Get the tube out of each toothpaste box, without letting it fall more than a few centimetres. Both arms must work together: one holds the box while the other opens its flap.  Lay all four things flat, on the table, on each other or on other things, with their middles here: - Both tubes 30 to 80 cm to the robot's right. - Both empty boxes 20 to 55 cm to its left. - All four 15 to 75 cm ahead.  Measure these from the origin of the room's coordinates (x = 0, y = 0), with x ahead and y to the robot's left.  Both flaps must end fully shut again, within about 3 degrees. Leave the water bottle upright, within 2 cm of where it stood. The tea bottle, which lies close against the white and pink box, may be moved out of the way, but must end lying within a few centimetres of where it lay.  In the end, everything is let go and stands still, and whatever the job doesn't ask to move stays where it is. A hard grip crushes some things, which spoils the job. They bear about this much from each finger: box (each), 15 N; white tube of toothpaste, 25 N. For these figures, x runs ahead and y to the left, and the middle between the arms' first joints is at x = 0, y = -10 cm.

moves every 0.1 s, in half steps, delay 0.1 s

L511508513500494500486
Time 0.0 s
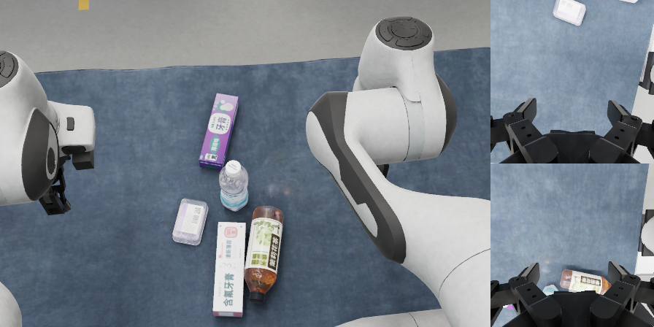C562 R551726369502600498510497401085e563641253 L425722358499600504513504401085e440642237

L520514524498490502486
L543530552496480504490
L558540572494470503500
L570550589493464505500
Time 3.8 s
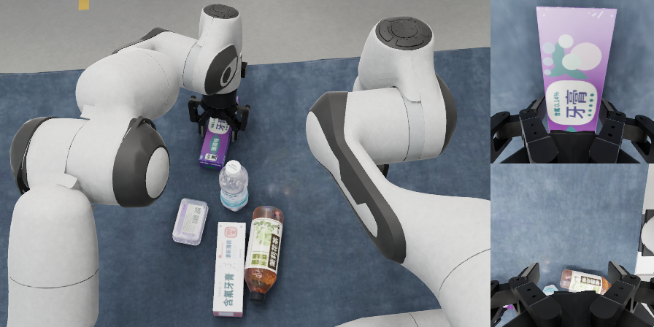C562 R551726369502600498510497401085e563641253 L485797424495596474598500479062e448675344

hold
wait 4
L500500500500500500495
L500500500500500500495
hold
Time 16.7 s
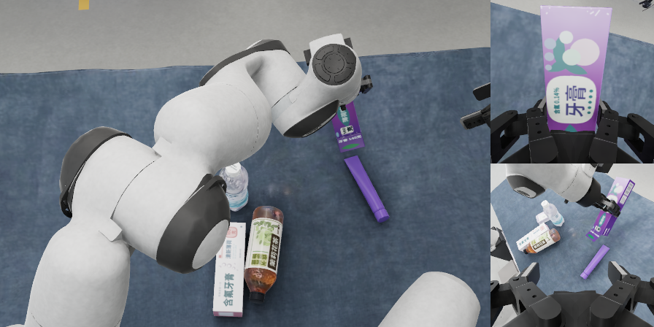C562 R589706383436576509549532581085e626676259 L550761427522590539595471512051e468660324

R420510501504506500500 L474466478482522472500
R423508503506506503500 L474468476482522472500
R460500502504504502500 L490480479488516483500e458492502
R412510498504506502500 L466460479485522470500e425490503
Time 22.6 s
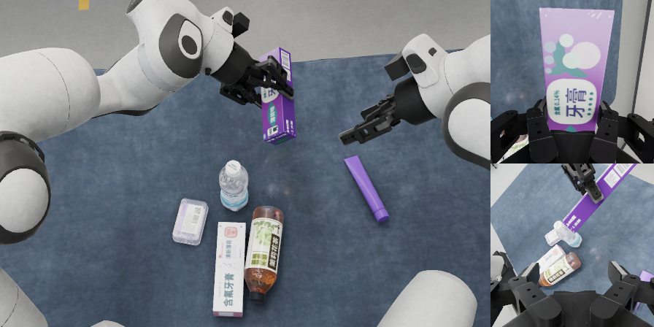C562 R549717382436576507556540573085e626673264 L514739409569571487571430495051e422649319

R551456511494504501500 L379488441496498520500
R520482506 L381492441496500520500e577448401
R506494505 L379496441498500518500e599458405
L381500441498500518500
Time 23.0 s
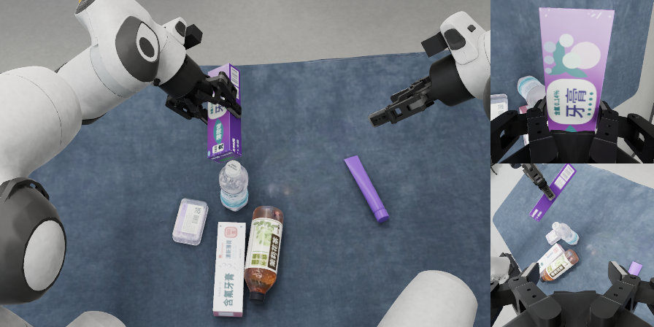C562 R557710384435576506557543570085e626673263 L488737398557580485581441496051e430638300

L383504443498498518500
L381512443496498518500
L377514445498500520500e566502458
L381520443498500520500e557504467
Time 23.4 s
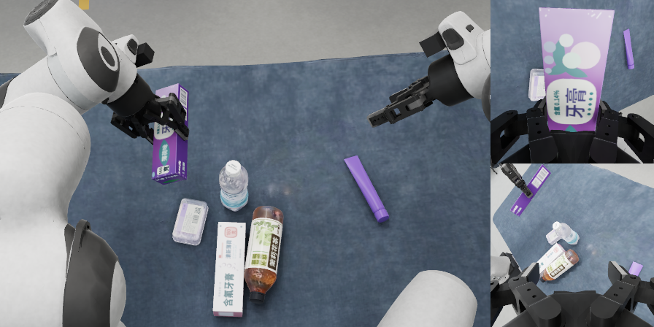C562 R557710384435576506557543570085e626672264 L463738387546587485588453498051e446635287

L383526443498500520500
L384534445496500520500
L382540447496498520500
L388552450498498520500
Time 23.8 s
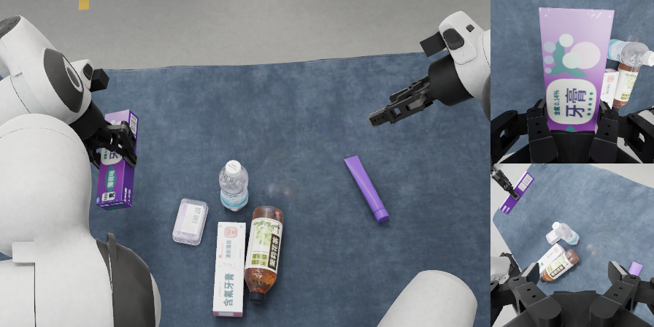C562 R557710384435576506557543570085e626672264 L439743376533593483594466499051e453635283

L392560450498500520500
L402576453498500520500
L407584459498500520500
L421602467498500520500
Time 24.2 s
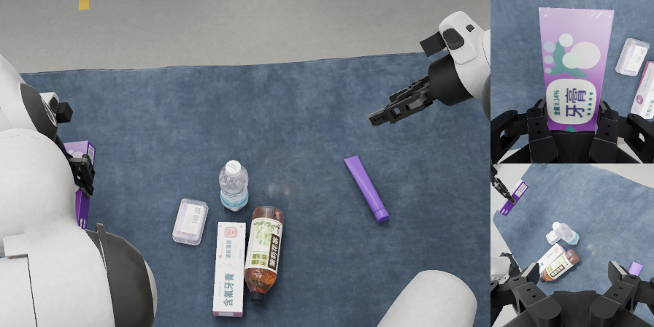C562 R557710384435576506557543570085e626672264 L417756366519596482598480499051e450635285

L432612470498498520500
L454618480498498518500
L463616485496498518500
L480572494499500512500
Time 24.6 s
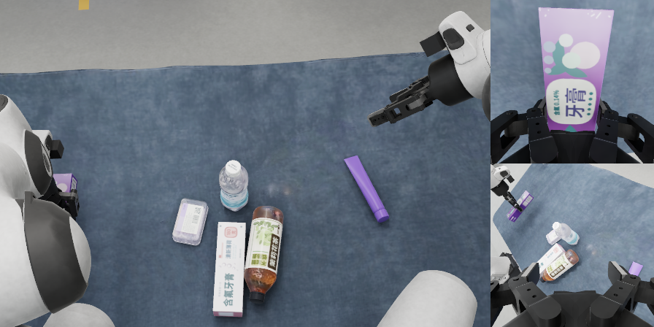C562 R557710384435576506557543570085e626672264 L405778361506598480600494500051e433636292

L484558499499500508500
L486556495499500510500
L496556496497500506500e443526533
L498542498e463520527
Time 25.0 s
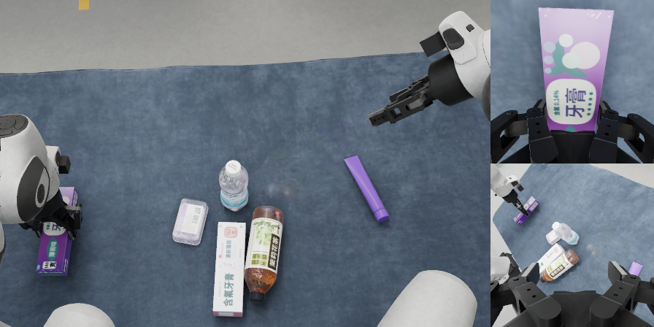C562 R557710384435576506557543570085e626672264 L403791360501598480600499500051e412640297

L492514501
L498508500
L500508496
L498504498
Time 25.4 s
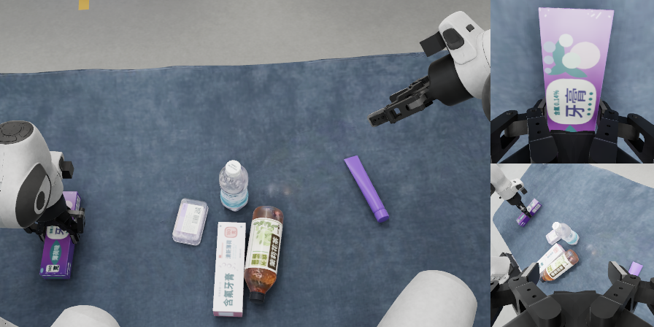C562 R557710384435576506557543570085e626672264 L403795360500598479600500500051e408643300

hold
hold
hold
hold
L500498498500498502525
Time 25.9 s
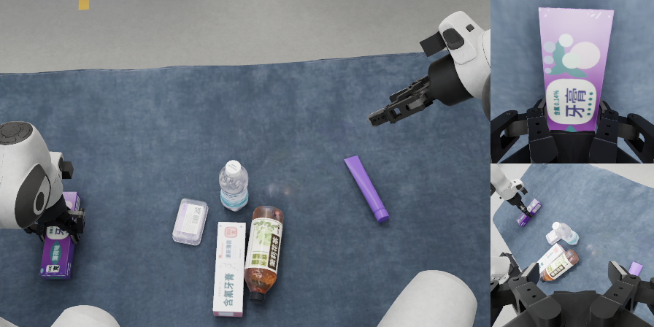C562 R557710384435576506557543570085e626672264 L402796360500598479600500500051e407643300

L500498498500498502525
L500484502500500500522
L499470506500500500513
L514450505
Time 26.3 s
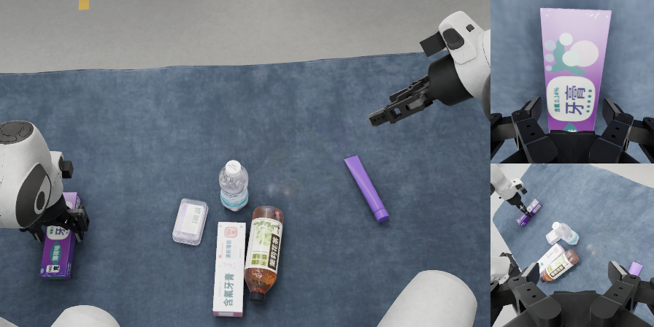C562 R557710384435576506557543570085e626672264 L402794360500598479600500501075e410642299

L532442503
L569448492
L588454486502502498500
L610466478
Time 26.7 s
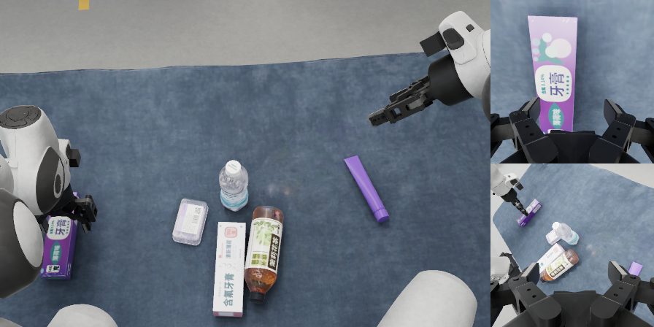C562 R557710384435576506557543570085e626672264 L411784361500598479600500500076e427637294

L619470477
L627474475500502500500
L625476477
L621476475502500500500
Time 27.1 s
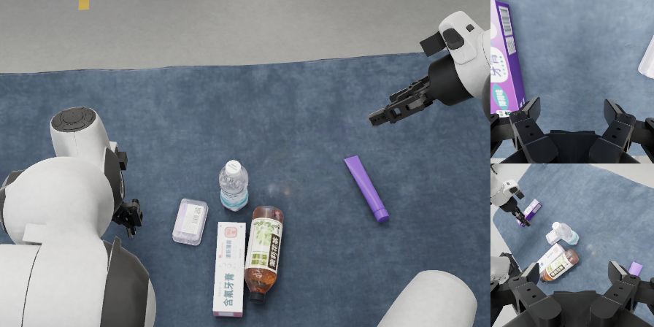C562 R557710384435576506557543570085e626672264 L436778356499598480600501498076e453636283

L621478475
L623480475502502500500e532510433
L623482475
L623486475
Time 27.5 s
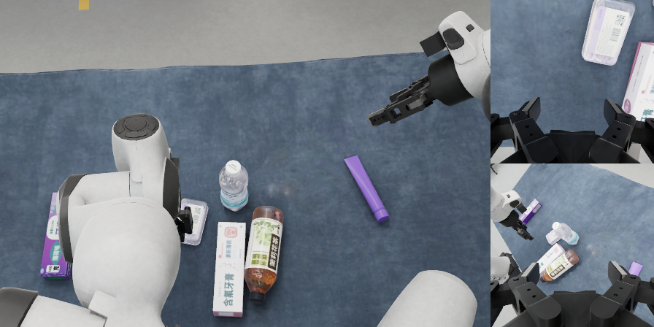C562 R557710384435576506557543570085e626672264 L461774351498598481600501497076e464638269

L623488475502500498500
L609498476
L597506477
L564512486
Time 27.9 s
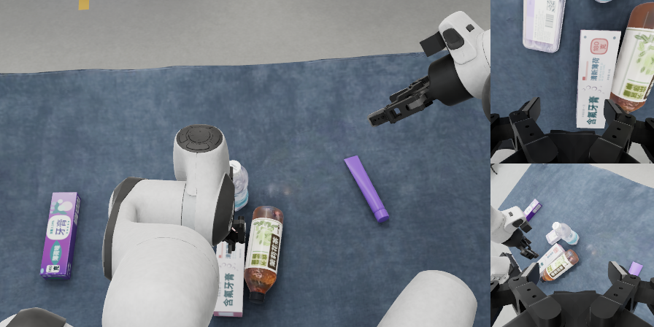C562 R557710384435576506557543570085e626672264 L485772345499598483600501496076e465639263

L545512492500500498500
L516508497
L506504501
hold
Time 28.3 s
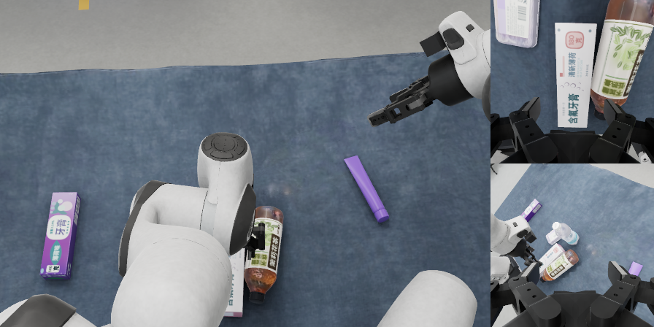C562 R557710384435576506557543570085e626672264 L492774344499599483600500496076e465639264

hold
hold
hold
hold
hold
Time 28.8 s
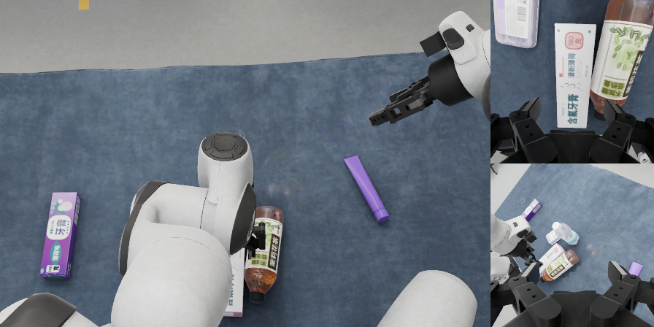C562 R557710384435576506557543570085e626672264 L492774344499599483600500496076e465639265

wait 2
L492518499500500500492
L482536498500502500492
L476560496500502500495
L480570496
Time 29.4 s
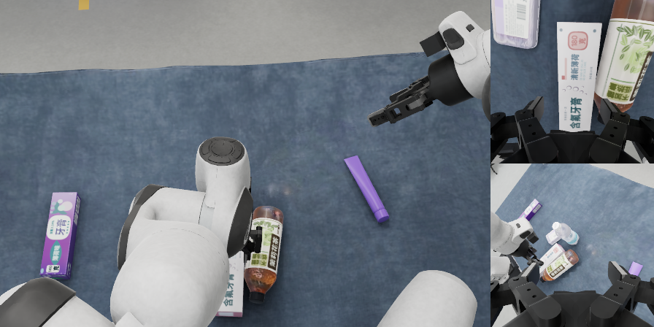C562 R557710384435576506557543570085e626672264 L490779343499598483600500495068e464638270

L500552496
L514530497
L520512496
L520508496
